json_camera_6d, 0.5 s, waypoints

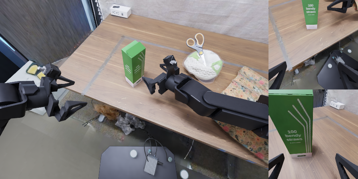R 79 -71 497, -59 -47 66, 77 -56 30, 99. L -194 13 404, 61 -8 79, 60 69 -40, 99. Base. Camera 510, 0 -50 -87
{"right": {"position": [0.079, -0.071, 0.497], "rotation": [-0.231, -0.684, -0.692, 0.773, -0.561, 0.297], "gripper": 0.099}, "left": {"position": [-0.194, 0.013, 0.404], "rotation": [0.516, -0.717, -0.469, 0.601, 0.693, -0.398], "gripper": 0.099}, "base": [0.000, 0.000, 0.000]}

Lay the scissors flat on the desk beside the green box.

{"right": {"position": [0.194, -0.181, 0.491], "rotation": [-0.410, -0.808, -0.423, 0.905, -0.419, -0.077], "gripper": 0.100}, "left": {"position": [-0.195, 0.013, 0.405], "rotation": [0.516, -0.716, -0.469, 0.601, 0.693, -0.397], "gripper": 0.099}, "base": [0.000, 0.000, 0.000]}
